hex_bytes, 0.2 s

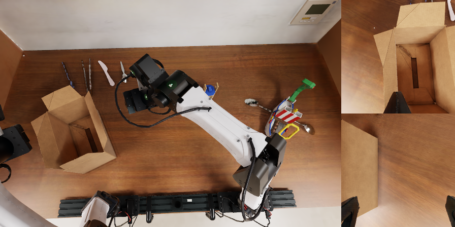R -108 567 267, -51 83 23, 81 38 44, 85. L -391 468 120, -24 82 52, 91 0 42, 0. Camera 793, 0 93 36, 100 0 0

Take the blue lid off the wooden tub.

7FA96F7A372883E75516D800800800800800800FFF
